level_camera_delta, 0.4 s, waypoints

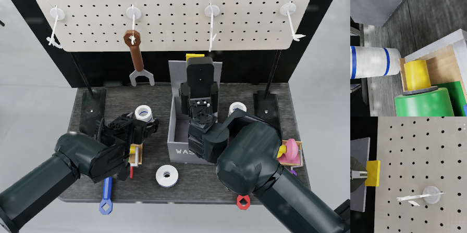R 22 555 462, -1 25 97, 100 -1 2, 0. L -140 786 469, 23 65 73, -95 -1 30, 72. Camera 865, -5 85 52, 100 5 0

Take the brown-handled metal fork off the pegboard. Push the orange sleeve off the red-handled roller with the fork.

R528543437479502501516 L496431474500500500497
